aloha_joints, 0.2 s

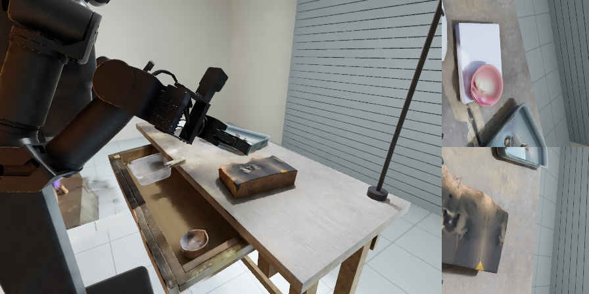R joints 21 -8 -29 -153 9 69 54, 373 -327 147, 78 24 -58, 27 -96 -3, 103. L joints 19 8 30 -153 -14 69 -55, 376 343 144, 78 -20 -59, -25 -97 -1, 103. Camera 60 -835 390, 42 82 -38, 89 -46 0
[0.339, 0.147, 0.516, -2.662, -0.243, 1.213, -0.963, 1.00, 0.366, -0.132, -0.514, -2.674, 0.159, 1.204, 0.938, 1.00]

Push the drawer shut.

[0.362, 0.118, 0.530, -2.674, -0.238, 1.196, -0.965, 0.84, 0.381, -0.147, -0.531, -2.661, 0.149, 1.174, 0.968, 0.61]
